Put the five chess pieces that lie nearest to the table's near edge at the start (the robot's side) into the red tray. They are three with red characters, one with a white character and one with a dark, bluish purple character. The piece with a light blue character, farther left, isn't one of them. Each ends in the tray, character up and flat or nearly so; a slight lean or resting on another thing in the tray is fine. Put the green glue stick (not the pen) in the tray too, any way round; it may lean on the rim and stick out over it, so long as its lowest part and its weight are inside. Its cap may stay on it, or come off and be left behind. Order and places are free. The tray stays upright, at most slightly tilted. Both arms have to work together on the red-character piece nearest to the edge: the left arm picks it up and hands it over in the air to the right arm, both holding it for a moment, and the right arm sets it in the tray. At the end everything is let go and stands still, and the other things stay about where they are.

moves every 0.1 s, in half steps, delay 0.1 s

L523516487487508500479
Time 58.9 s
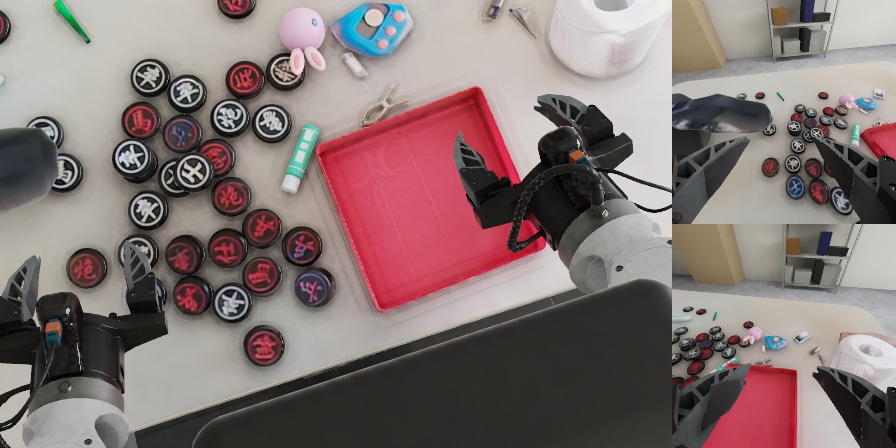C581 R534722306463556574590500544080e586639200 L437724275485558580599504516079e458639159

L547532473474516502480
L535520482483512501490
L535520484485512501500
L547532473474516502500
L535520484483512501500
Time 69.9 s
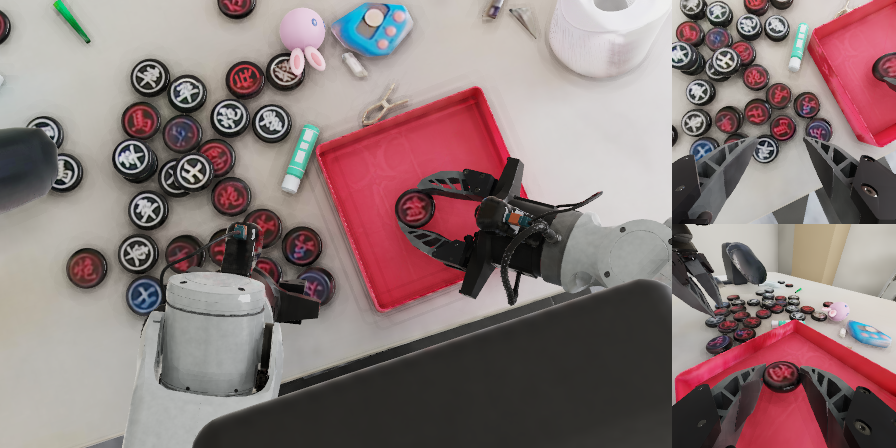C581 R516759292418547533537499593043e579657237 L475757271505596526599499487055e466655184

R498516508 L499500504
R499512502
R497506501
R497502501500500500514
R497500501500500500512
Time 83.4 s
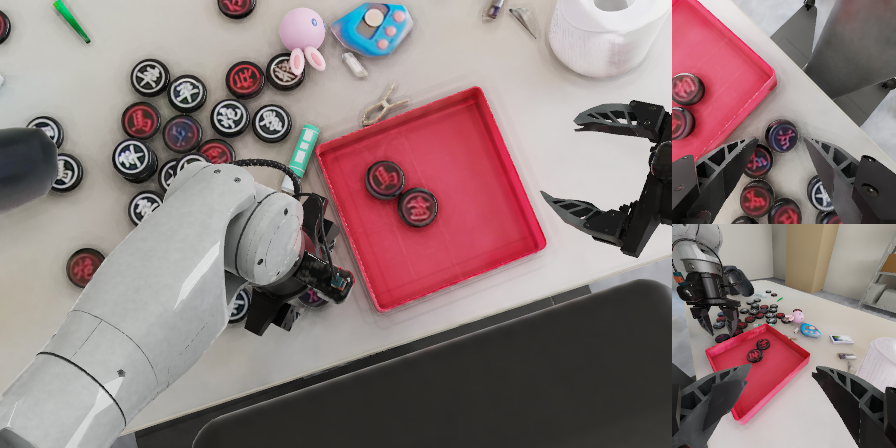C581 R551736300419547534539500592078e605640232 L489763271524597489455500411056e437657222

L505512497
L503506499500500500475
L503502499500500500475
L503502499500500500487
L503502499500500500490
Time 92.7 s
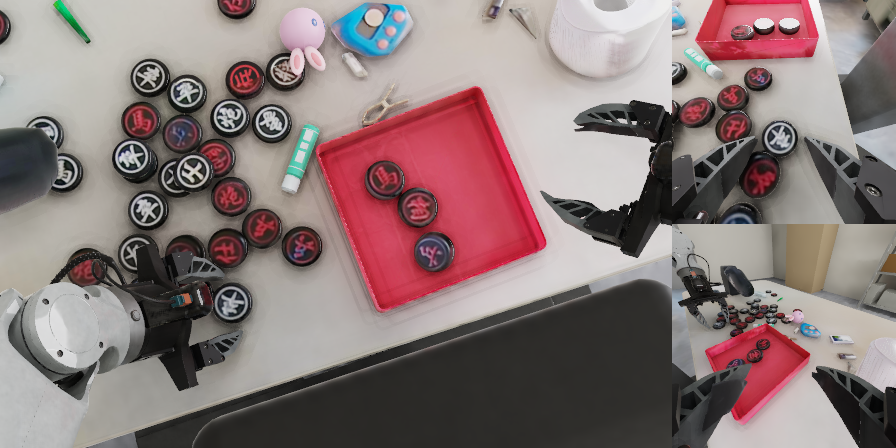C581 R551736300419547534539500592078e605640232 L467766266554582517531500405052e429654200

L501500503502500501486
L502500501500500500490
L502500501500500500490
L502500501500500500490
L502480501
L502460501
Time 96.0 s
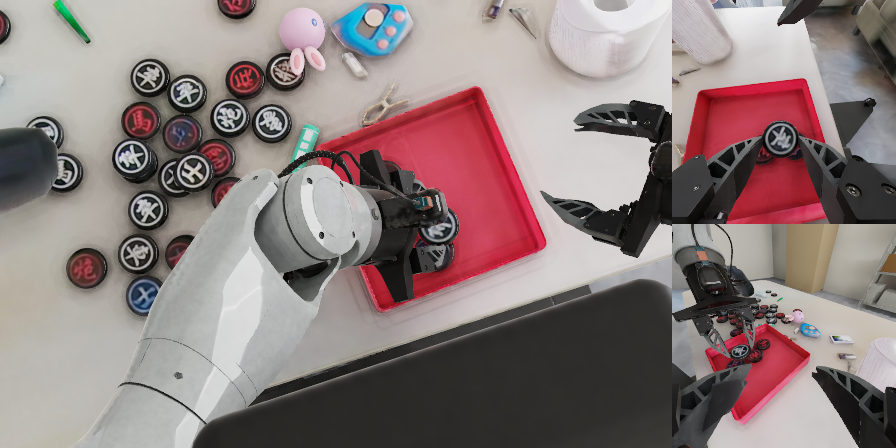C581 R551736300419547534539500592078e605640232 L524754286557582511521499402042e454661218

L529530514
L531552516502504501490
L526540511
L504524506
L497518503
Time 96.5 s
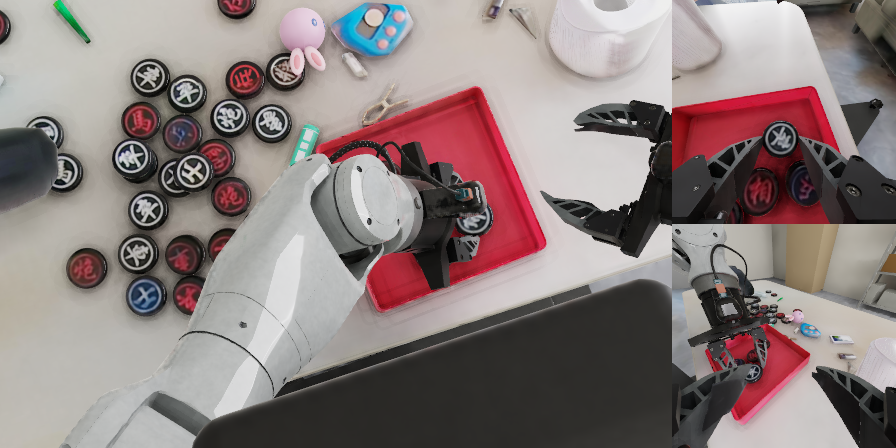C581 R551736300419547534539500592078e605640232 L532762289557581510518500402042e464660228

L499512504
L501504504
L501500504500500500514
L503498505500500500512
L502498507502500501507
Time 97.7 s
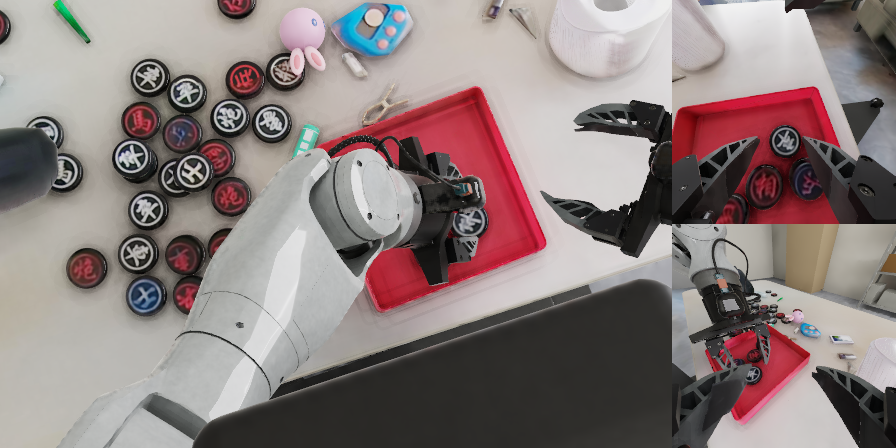C581 R551736300419547534539500592078e605640232 L531758289556582510518500402056e462660226

L466450489503500499507
L495482496
L504498495
hold
hold
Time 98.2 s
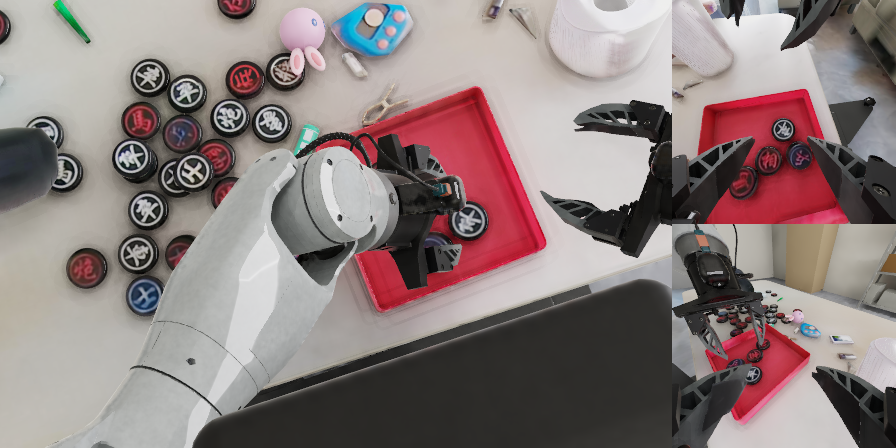C581 R551736300419547534539500592078e605640232 L526750288557582511517501401065e454661218

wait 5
L470502490497492503490
L441502481496482507490
L441504481496484507495
L447500483496484505500
L438498484496480507500
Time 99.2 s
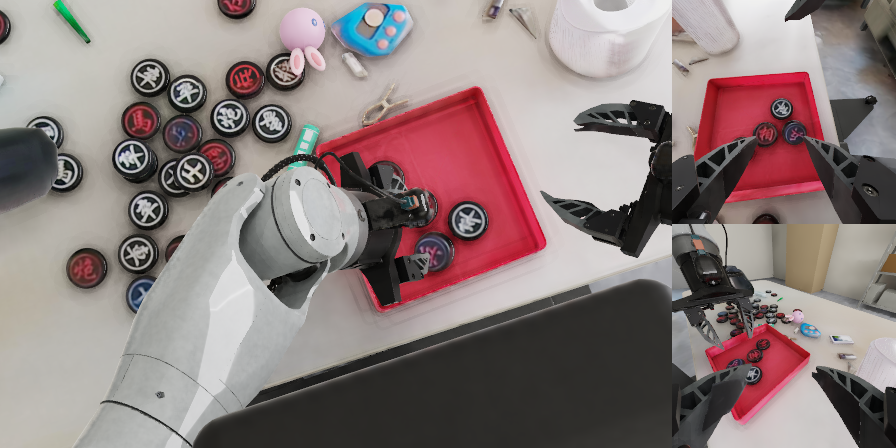C581 R551736300419547534539500592078e605640232 L516751284552585513527499404056e449661212

L435502481495480509500
L437500482496482507500
L435500481496482507500
L433504480496480507500
L435502481496480507500
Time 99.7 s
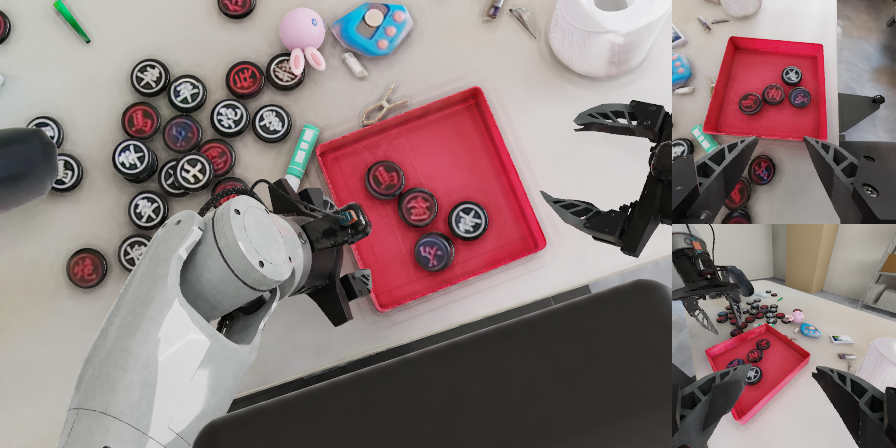C581 R551736300419547534539500592078e605640232 L499751279543589518544497410056e444659202

L431504480495480509500
L434502483497482510500
L435504481496482507500
L433504480496480507500
L433506480495480509500
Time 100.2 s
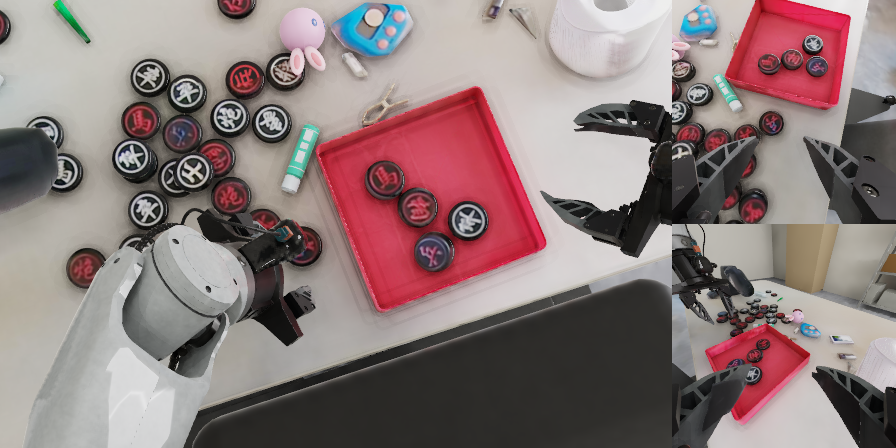C581 R551736300419547534539500592078e605640232 L482752274533592520559497419056e440656193

L435506481495480509500
L432506482497482510500
L438506482498484508500
L462504488497488503500
L469508492497490503500
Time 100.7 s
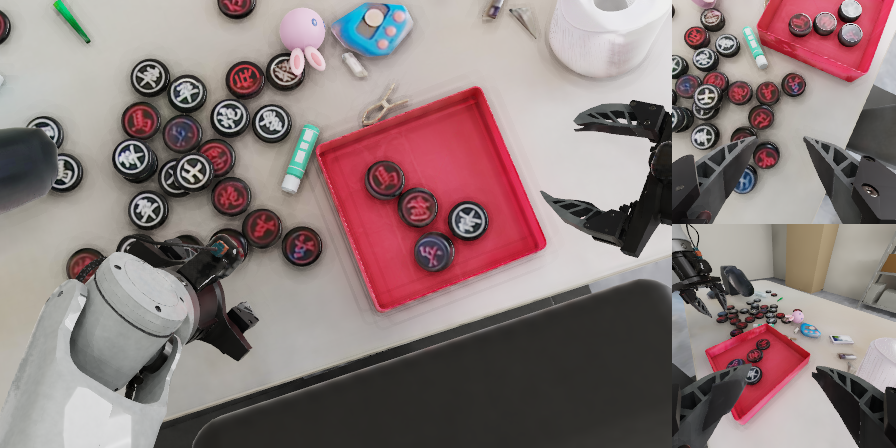C581 R551736300419547534539500592078e605640232 L466754269523595521571498430056e438654187

L468510494498490506500
L469512492498490506500
L477510493497492501500
L483508494497494501500
L486506498
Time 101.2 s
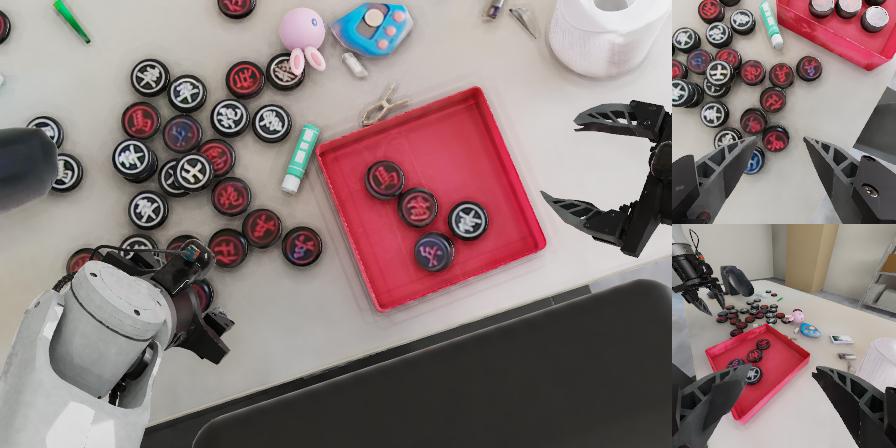C581 R551736300419547534539500592078e605640232 L459756268518596521577499436056e438653186

L489506496499496502500
L488506498
L490506497499496502500
L490504499
L492504498500496500500
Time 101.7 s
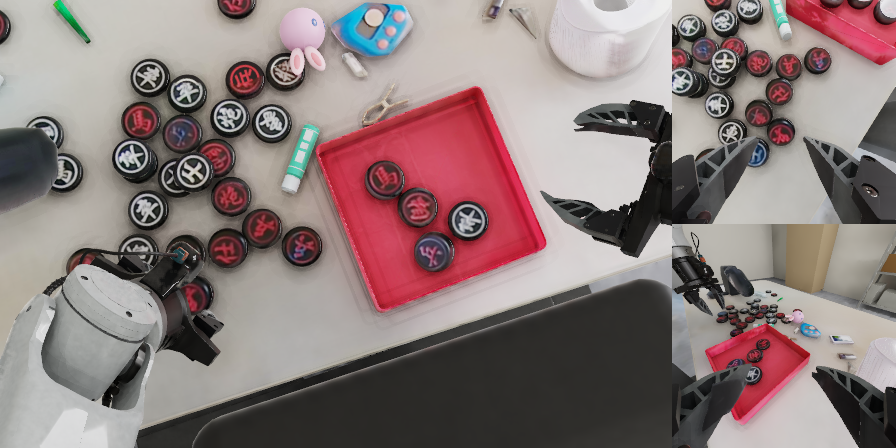C581 R551736300419547534539500592078e605640232 L456757267516596521578500438056e439653186

L494502498
hold
hold
hold
L507520504
L510538507
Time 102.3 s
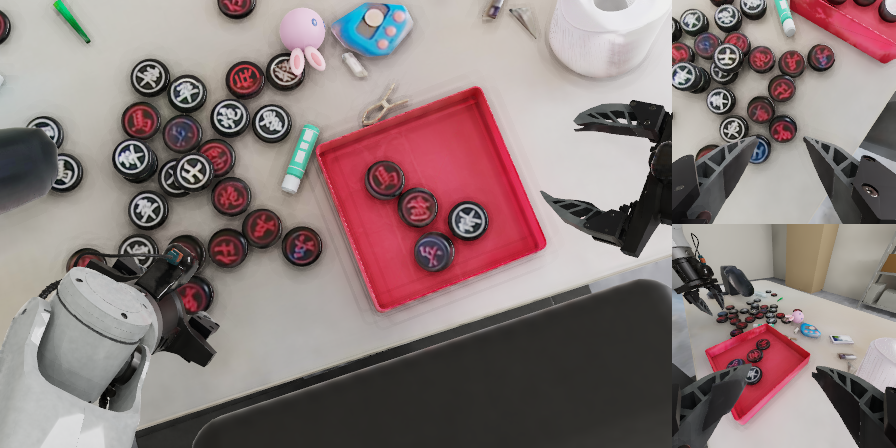C581 R551736300419547534539500592078e605640232 L455758267516596521579500439056e439653186

L508536509
L503528509
L501518509
L500512506
L498506506499502502475
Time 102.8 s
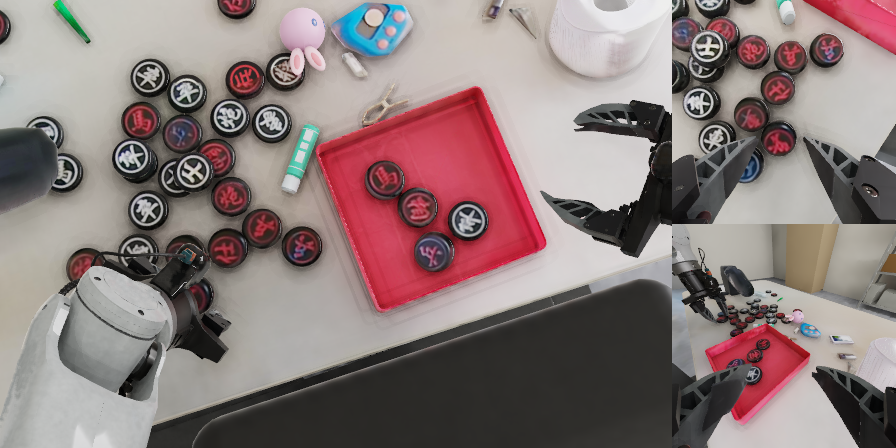C581 R551736300419547534539500592078e605640232 L457765268516596521580500440056e442656190

L499502504499502502475
L499498504500500500488
L499498502500500500490
L499500502500500500490
L499500502500500500490
L499480502
L499460502
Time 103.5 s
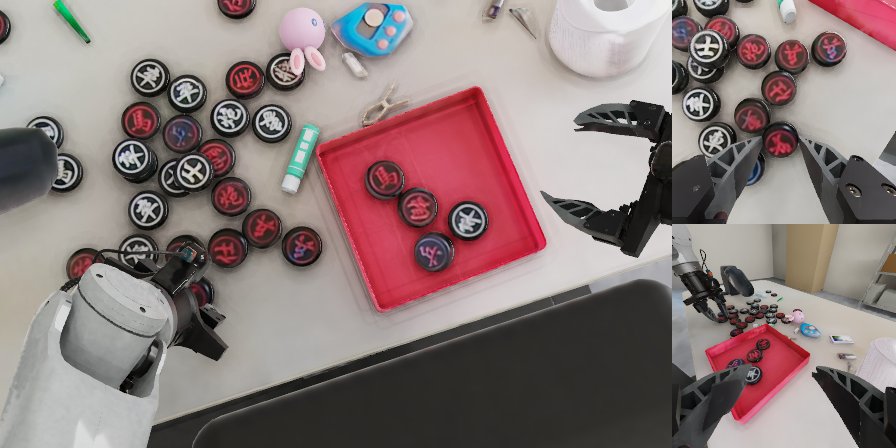C581 R551736300419547534539500592078e605640232 L457765268516597520579500439042e442656190

L523434507
L549420512
L542448512
L516484503
L499500496
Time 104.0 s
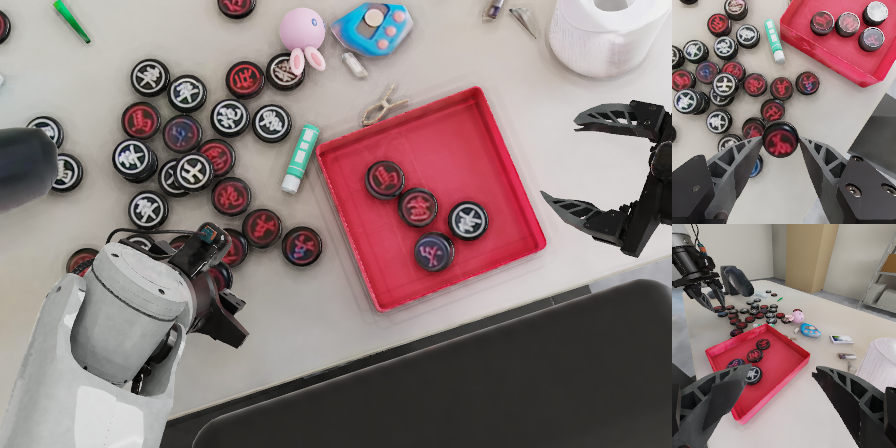C581 R551736300419547534539500592078e605640232 L463751271516596521579500439042e441654186

hold
hold
L526488504499508502490
L553476513499514502490
L556472520503514499490
L558476521503514499490
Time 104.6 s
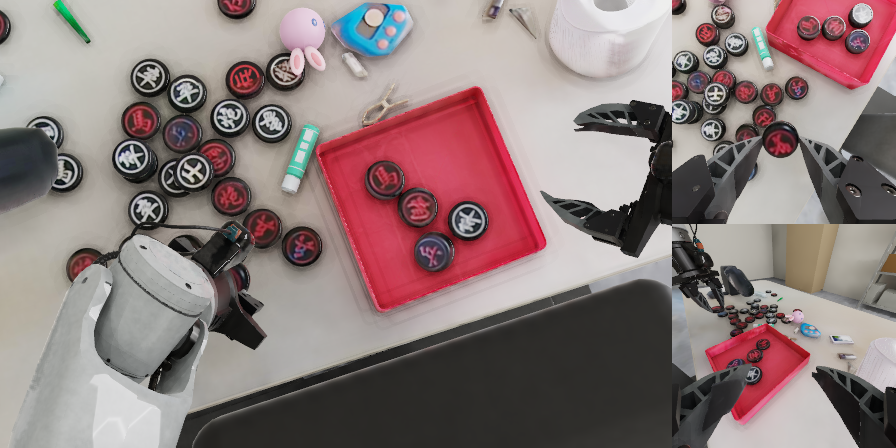C581 R551736300419547534539500592078e605640232 L469749271516597519576500435042e442655188

L563478520501514498490
L570474523501516498490e524514524
L568480524502516501490e529514526
L574486524503516499490
L569490520501516498490
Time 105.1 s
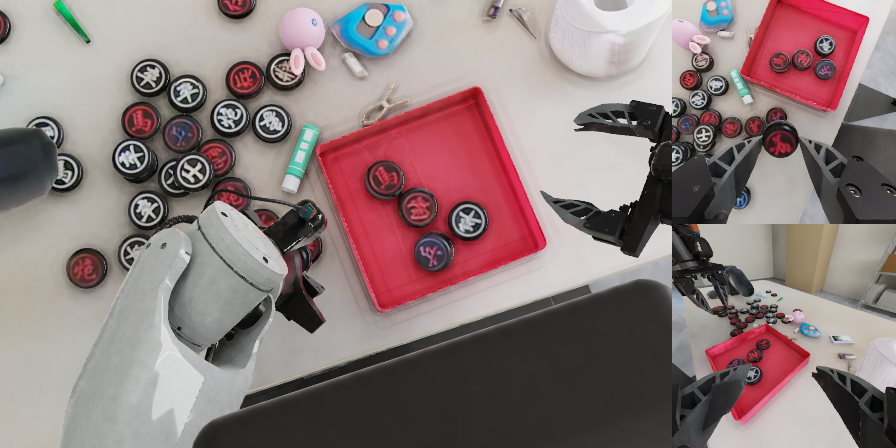C581 R551736300419547534539500592078e605640232 L485744276519597517566500425042e446658194

L567502520501516498490
L567514522502516501490e546512534
L565518519500516500490e553512532
L556534514499514497490
L541552515500516500490
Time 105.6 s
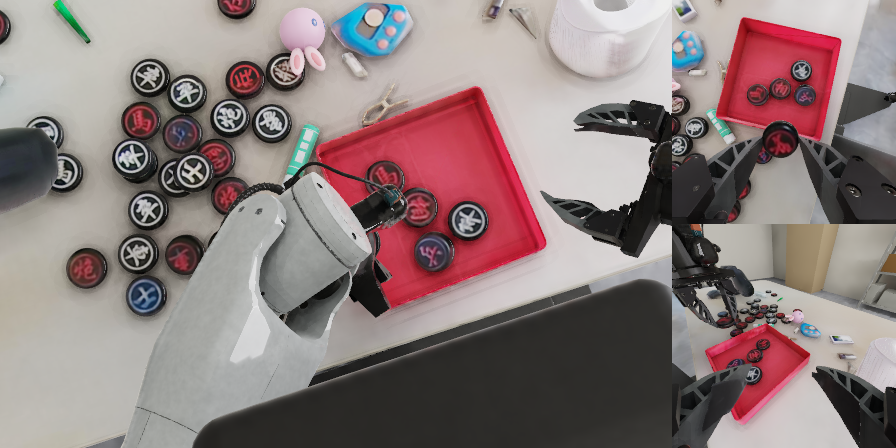C581 R551736300419547534539500592078e605640232 L502746280522597514555500416042e454661203

L532558510499516502490
L523562507500516500490
L511568504500514500490
L502544501499508502490
L501522503
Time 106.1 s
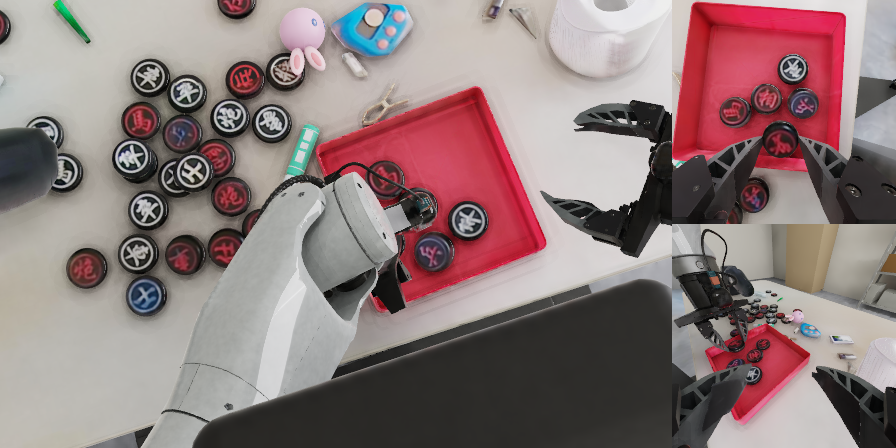C581 R551736300419547534539500592078e605640232 L508761281523597511543500410042e461662212

L503516505
L501510503
L501504504
L502500507501500498514
L503500505501500498512
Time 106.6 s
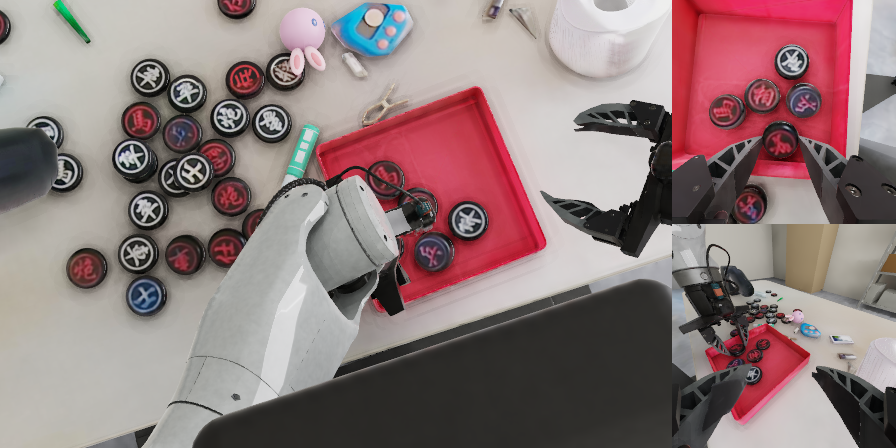C581 R551736300419547534539500592078e605640232 L509764281523597511542500409044e462661213

L501500504501500498507
hold
hold
hold
L500480500
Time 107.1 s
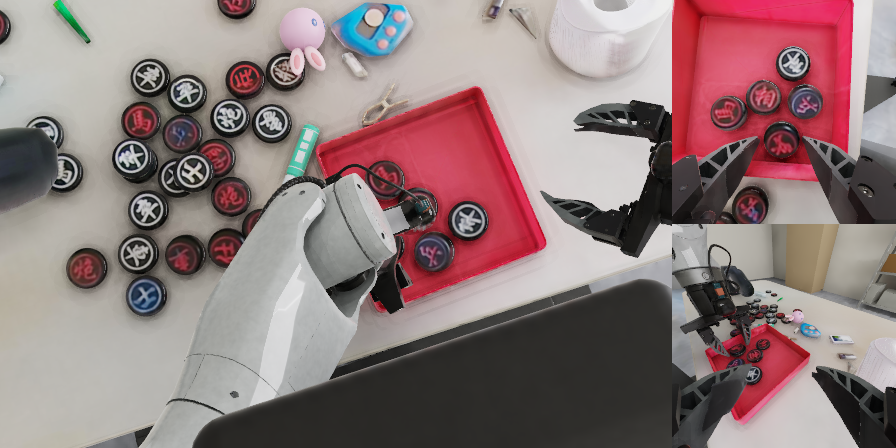C581 R551736300419547534539500592078e605640232 L509765282524597511542500409053e461661214

L500460500
L482436517
L462420532
L469448532e479500500
L491482516e501500496
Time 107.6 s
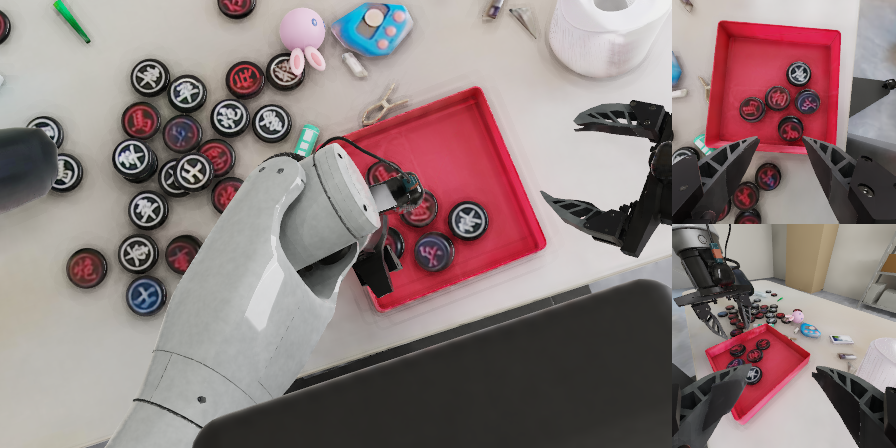C581 R551736300419547534539500592078e605640232 L504752286524597511542499409053e456661212

L504500495
L502500494
hold
hold
hold
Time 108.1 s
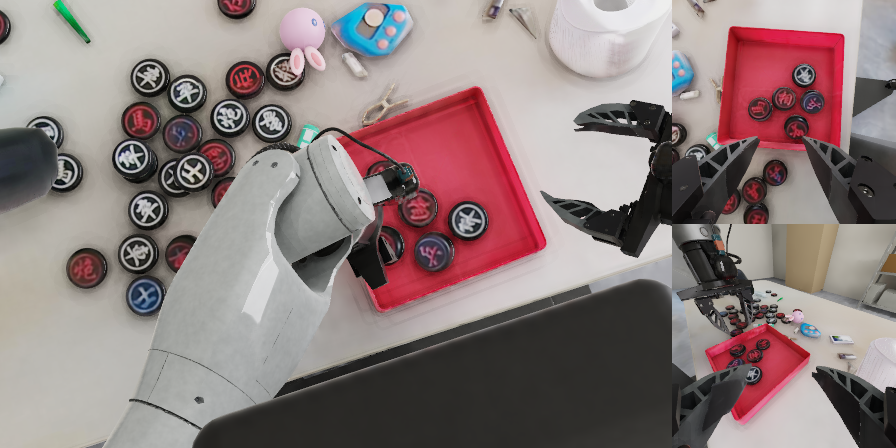C581 R551736300419547534539500592078e605640232 L504750287524596511542500409053e456661212

hold
hold
L484502510501484496474
L469504519502470492474
L461504523501464490486
L463504524499462489500
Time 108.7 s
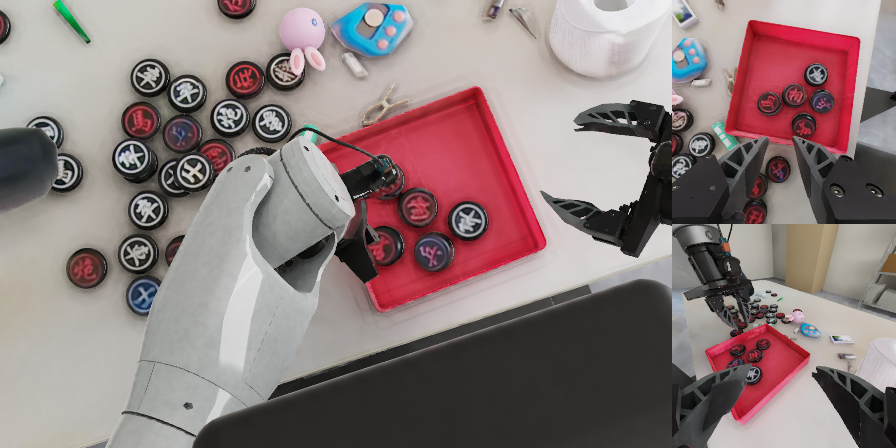C581 R551736300419547534539500592078e605640232 L500751289526595515554499416028e457661209

L463506524501462490500
L464508522501464490500
L464510520499464489500
L463510524501464490500
L479508512500478494500
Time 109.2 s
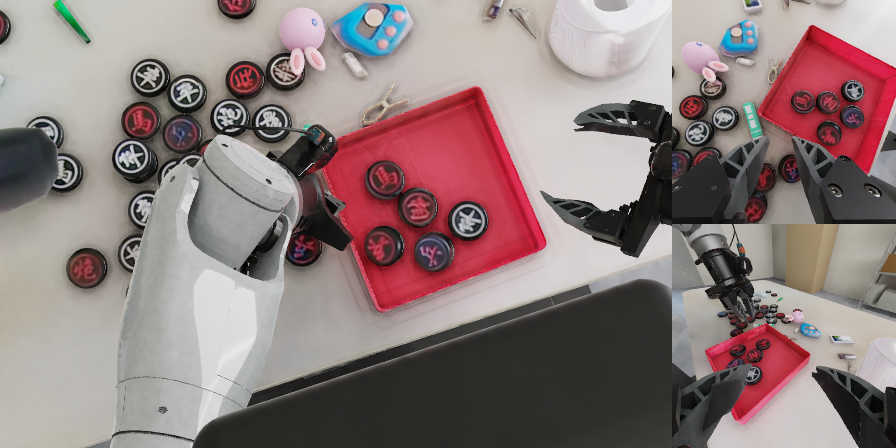C581 R551736300419547534539500592078e605640232 L490752296528593526578494438027e462661207

L482508509499482496500
L482508515500478494500
L481510515500478494500e528498505
L489508507499486496500e522498503
L494510504499488496500
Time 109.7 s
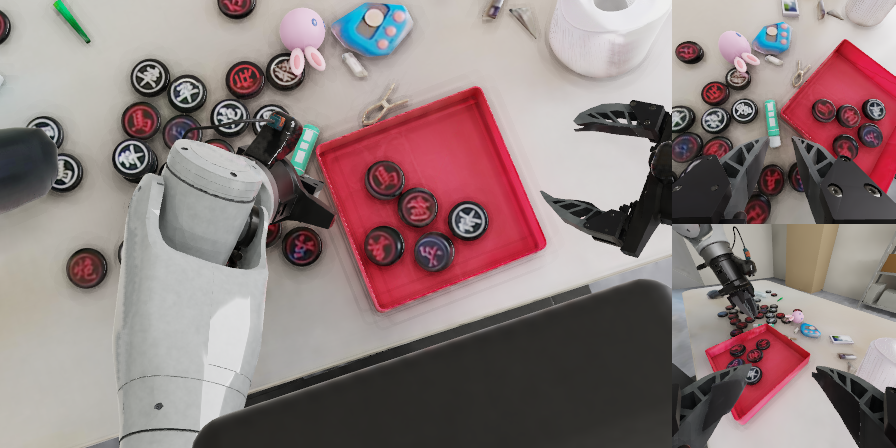C581 R551736300419547534539500592078e605640232 L485754299527591531587490453027e467661207

L494510506501488496500
L496510507501488496500
L496510507499490497500
L498510506499490497500
L496506511501490496500
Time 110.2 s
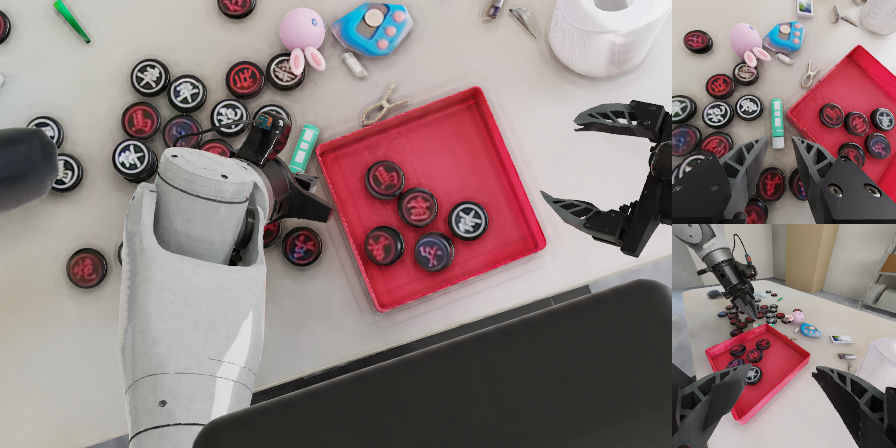C581 R551736300419547534539500592078e605640232 L484756301527590534591487461027e469661208

L497506510501490496500
L496504507
hold
L499498504
L501498504
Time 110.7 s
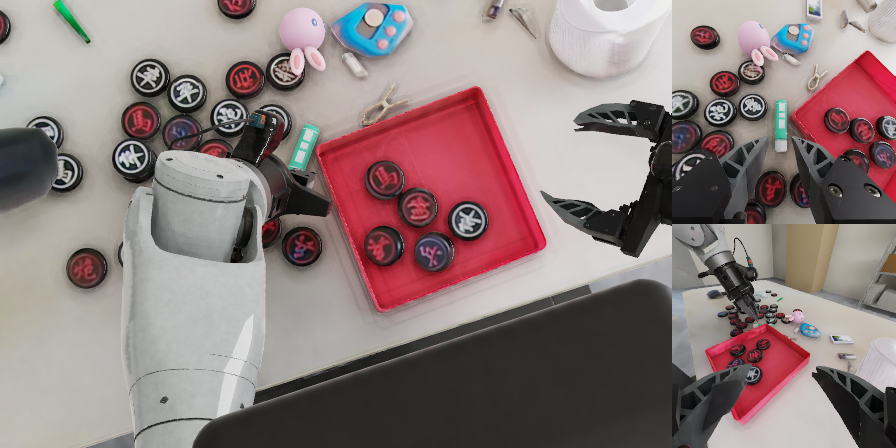C581 R551736300419547534539500592078e605640232 L483758302527590535593486466027e471661209

hold
hold
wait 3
L504516506
L511534512
L511534510
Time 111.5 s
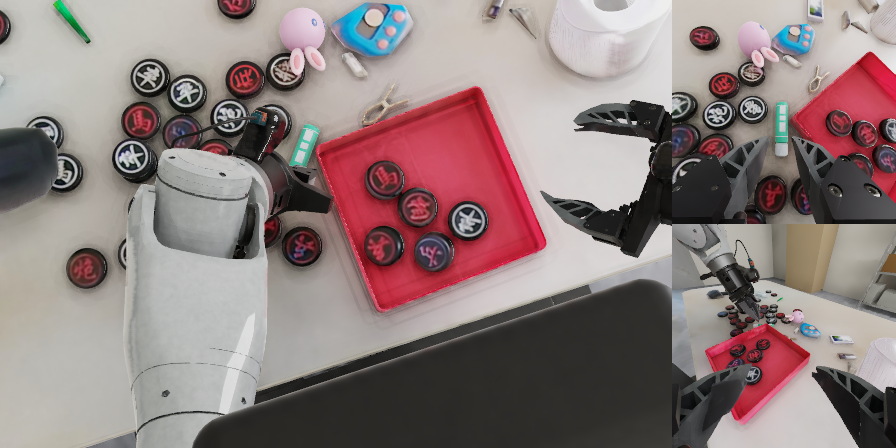C581 R551736300419547534539500592078e605640232 L484760303526590536593486466027e471661211

L508528509
L504518508
L503510505
L501504503500500500480
L500502500500500500480
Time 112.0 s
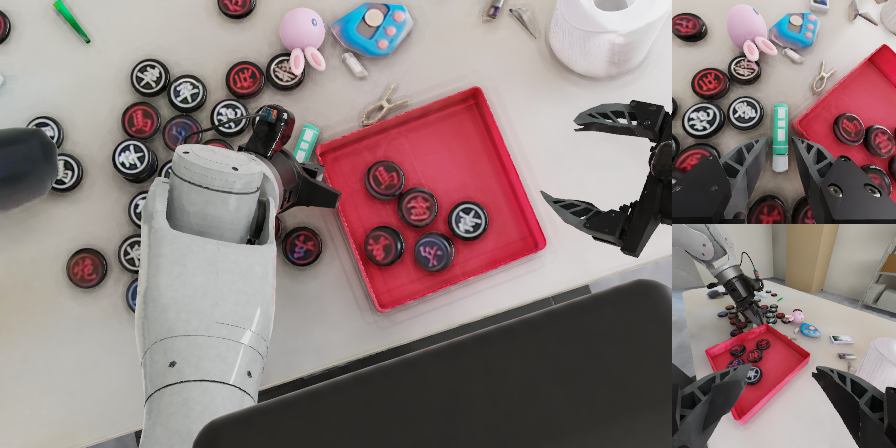C581 R551736300419547534539500592078e605640232 L486765305526590535593486466023e471660217

L500500500500500500490
L500500500500500500491
L500500500500500500491
L500480500
L500460500
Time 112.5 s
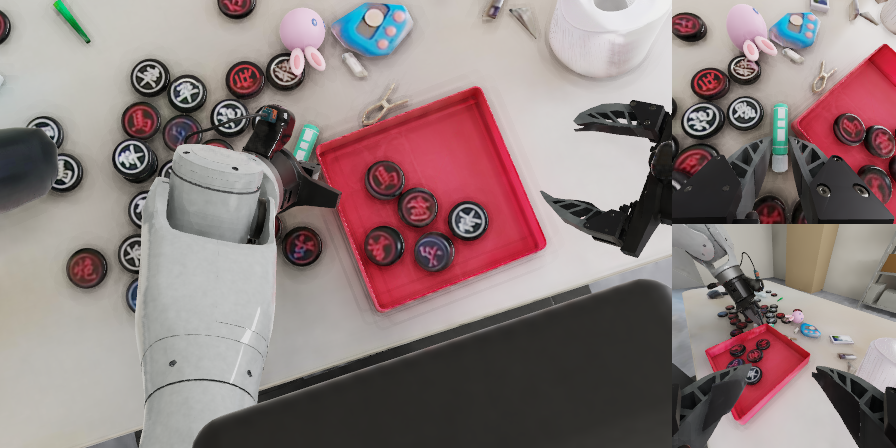C581 R551736300419547534539500592078e605640232 L486764305526590535593486466018e471660216

L501436498
L499422496
L500450500
L500486500
L499502491
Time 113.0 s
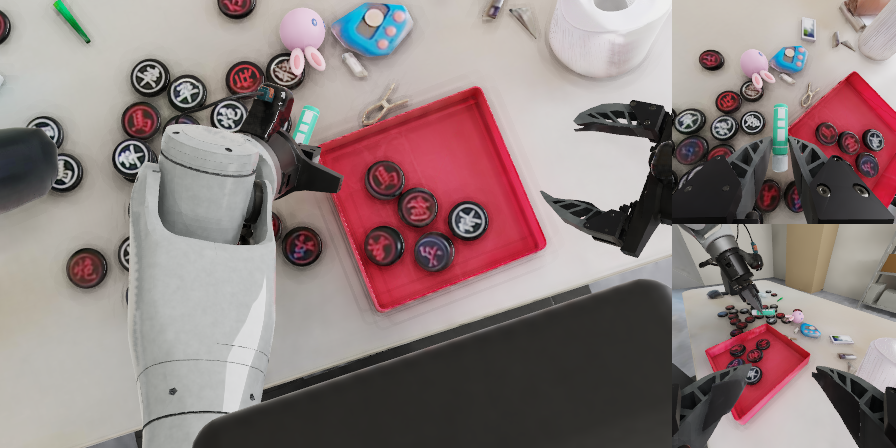C581 R551736300419547534539500592078e605640232 L486750306527589536593486466018e472660210

L498502493
L498502493
L499502496
hold
hold
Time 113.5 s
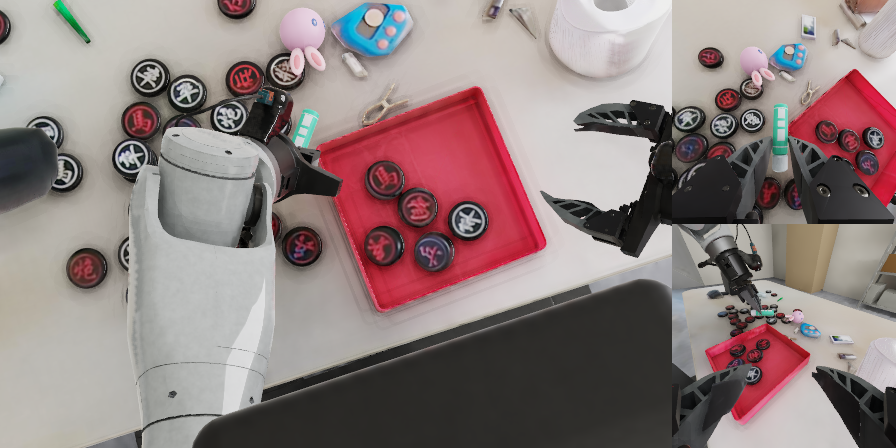C581 R551736300419547534539500592078e605640232 L486751305527590536593486466018e472660210

hold
L525498500501514503490
L551494500503530503490
L564492504505536504490
L561494505504536506490
L566496504505536504490
L563496506505536504490
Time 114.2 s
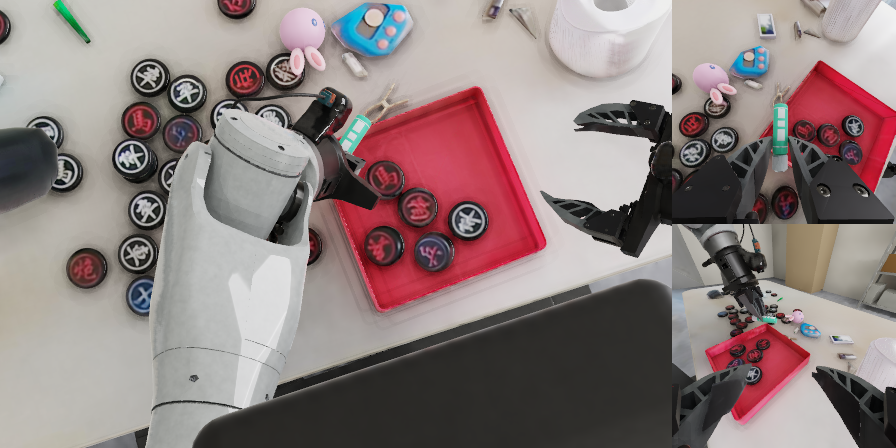C581 R551736300419547534539500592078e605640232 L499750304532590530581490442018e469661212

L561502505505536504490
L561504507507538504490
L559510505505536504490
L563512506505536504490
L557522506505536504490
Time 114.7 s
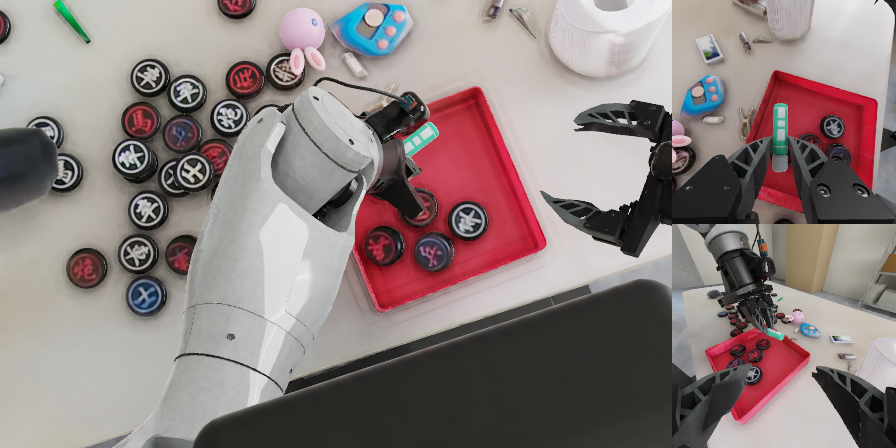C581 R551736300419547534539500592078e605640232 L515752304538590522558495419018e469660222

L553530505503536503490
L535542503503534505490
L522550505504534506490
L505540504503520503490
L499522504
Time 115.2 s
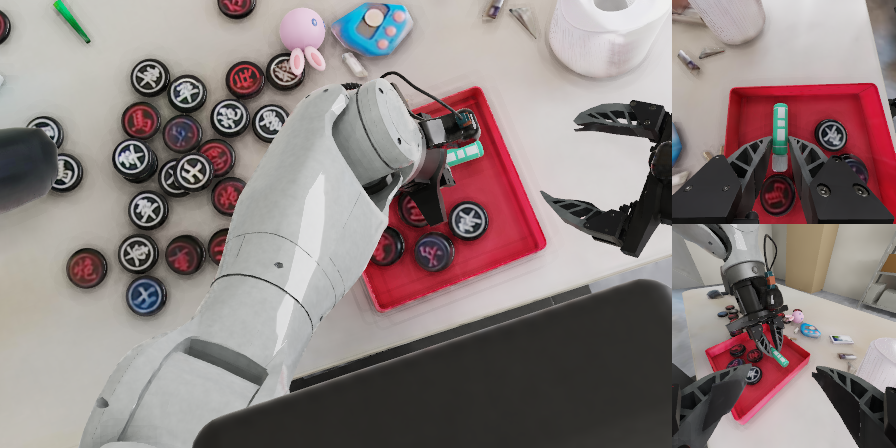C581 R551736300419547534539500592078e605640232 L525762304541590513531500405018e472656237

L499510504
L503502505
L503500505500498500514
L501500504500498500511
L501498504500500500506
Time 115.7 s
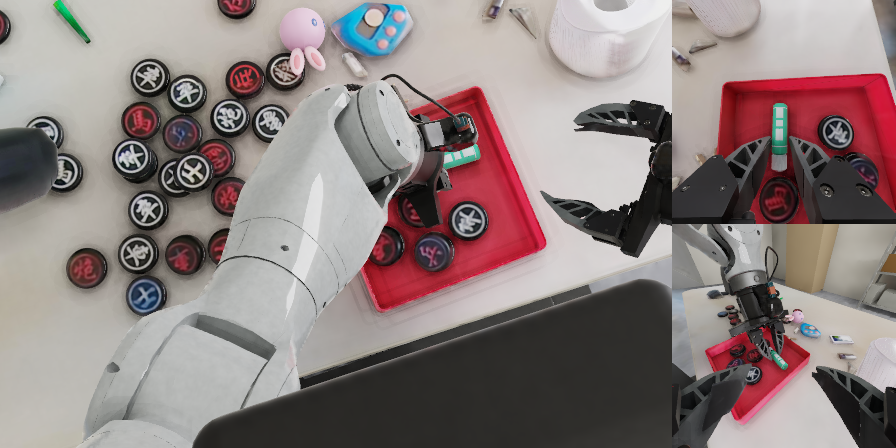C581 R551736300419547534539500592078e605640232 L525764304540591512530500405024e473654240

L502496507
L504496506
L503498503
L501480503
L499460502
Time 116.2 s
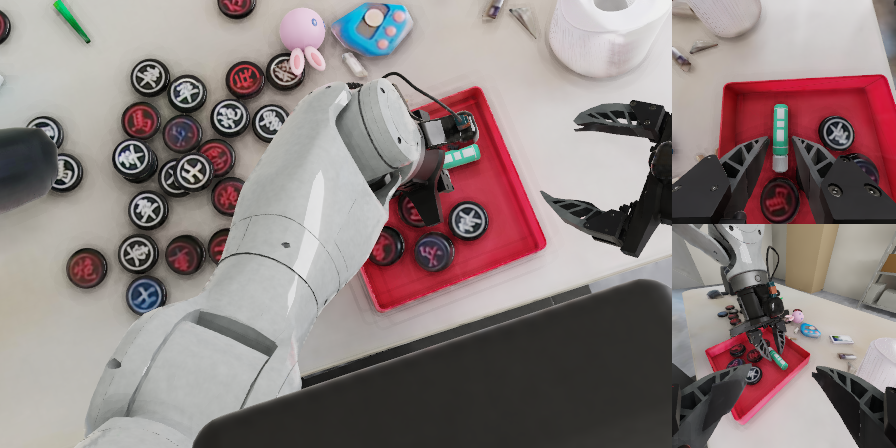C581 R551736300419547534539500592078e605640232 L525763305540591512530500405027e472654239

L490430493503500499540e451530438
L480408483503500499540e438530432
L470398476503502499536
L463396471503502499517
L474440483502502501507
